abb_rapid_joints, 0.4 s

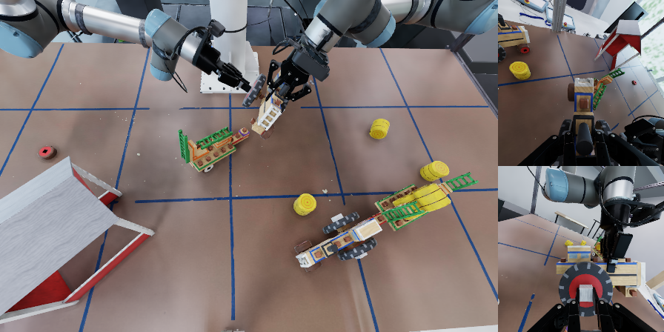R joints 9 -65 98 -15 76 -17, 294 53 210, 37 84 -40, 88 -17 45, 26. L joints -30 -106 -120 -119 -106 -62, 377 125 236, 22 -48 -85, -34 -85 40, 32. Camera 803 5 700, -42 7 -90, 6 100 5
T_ROB_R: MoveAbsJ [8.5,-64.7,98.5,-15.1,75.7,-17.5], vmax, fine, tool0;
T_ROB_R: g_MoveTo 26.4;
T_ROB_L: MoveAbsJ [-30.3,-106.5,-120.4,-118.6,-105.8,-62.1], vmax, fine, tool0;
T_ROB_L: g_MoveTo 32.4;

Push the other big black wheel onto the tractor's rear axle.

T_ROB_R: MoveAbsJ [8.6,-64.3,97.9,-15.0,75.8,-17.4], vmax, fine, tool0;
T_ROB_R: g_MoveTo 16.6;
T_ROB_L: g_MoveTo 22.4;
